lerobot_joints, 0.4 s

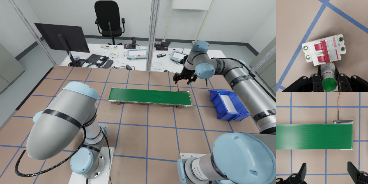R joints 92 -90 91 -98 -91 2, 518 -223 329, 10 -1 -100, 1 -100 1, 88. L joints -10 -84 -148 -38 89 48, 183 635 25, 0 0 -100, 52 -85 0, 30. Camera -69 71 933, 62 3 -78, 7 -100 2
{"right_j1.pos": 92.2, "right_j2.pos": -89.6, "right_j3.pos": 91.5, "right_j4.pos": -98.2, "right_j5.pos": -91.2, "right_j6.pos": 1.7, "right_grip.pos": 99, "left_j1.pos": -9.8, "left_j2.pos": -83.5, "left_j3.pos": -147.9, "left_j4.pos": -38.1, "left_j5.pos": 88.8, "left_j6.pos": 47.8, "left_grip.pos": 34}

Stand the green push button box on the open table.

{"right_j1.pos": 92.2, "right_j2.pos": -89.6, "right_j3.pos": 91.5, "right_j4.pos": -98.2, "right_j5.pos": -91.2, "right_j6.pos": 1.7, "right_grip.pos": 99, "left_j1.pos": -9.6, "left_j2.pos": -73.6, "left_j3.pos": -142.7, "left_j4.pos": -53.3, "left_j5.pos": 88.8, "left_j6.pos": 47.9, "left_grip.pos": 0}
